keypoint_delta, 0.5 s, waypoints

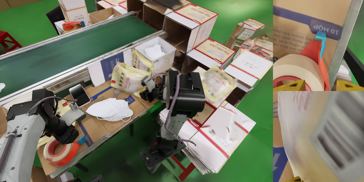R 37 687 508, -70 51 50, 60 3 80, 18. L -261 587 220, 12 98 14, 81 -2 -58, 26. Camera 726, 1 80 60, 100 -1 0

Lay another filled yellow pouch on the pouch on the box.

R491438473504500504498500497 L500500500504500497496500503
